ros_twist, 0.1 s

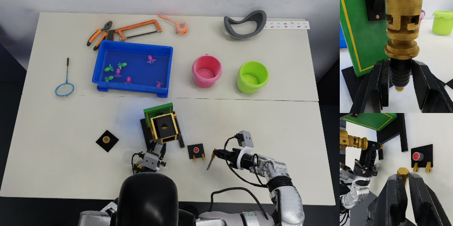R 239 -197 128, 38 72 -58, 13 -67 -74, 13. L 288 -4 72, 94 -34 -1, -34 -94 -1, 25. Camera 24 -32 1079, 35 0 -94, 2 -100 1

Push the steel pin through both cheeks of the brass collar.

right_twist: {linear: {x: 0.012, y: 0.037, z: 0.003}, angular: {x: 0.55, y: -0.23, z: -0.38}}
right_gripper: {position: 0.000}
left_twist: {linear: {x: 0.000, y: 0.000, z: 0.000}, angular: {x: 0.00, y: 0.00, z: 0.00}}
left_gripper: {position: 0.000}
